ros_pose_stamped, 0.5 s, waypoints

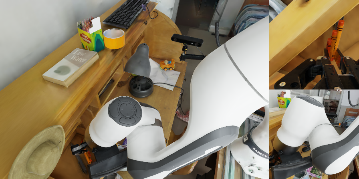R 595 328 220, 46 12 -88, 48 80 36, 17. Camera 341 440 776, 30 -61 -74, -90 -44 0
pose: {position: {x: 0.5950, y: 0.3281, z: 0.2200}, orientation: {x: 0.287, y: 0.925, z: 0.130, w: 0.211}}
gripper: {position: 0.0166}

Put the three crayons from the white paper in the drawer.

pose: {position: {x: 0.6146, y: 0.3374, z: 0.1997}, orientation: {x: 0.260, y: 0.938, z: 0.092, w: 0.209}}
gripper: {position: 0.0003}
